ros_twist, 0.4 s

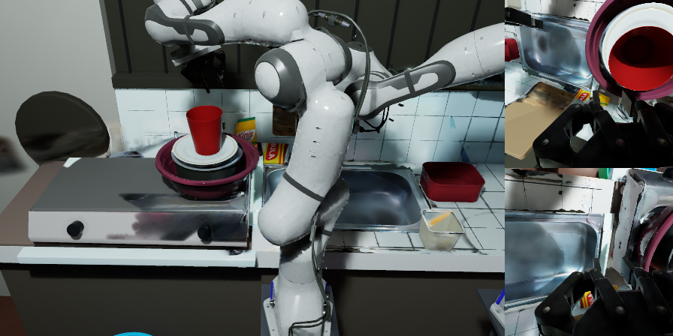R 356 274 404, 15 33 -93, -8 94 32, 38. L 422 554 566, 18 -34 -92, -13 92 -36, 40. Camera -837 401 1057, 85 3 -53, 3 -100 0

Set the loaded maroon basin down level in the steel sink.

right_twist: {linear: {x: 0.018, y: 0.054, z: 0.016}, angular: {x: 0.03, y: 0.04, z: -0.03}}
right_gripper: {position: 0.038}
left_twist: {linear: {x: -0.035, y: 0.117, z: -0.011}, angular: {x: 0.11, y: 0.00, z: -0.01}}
left_gripper: {position: 0.040}
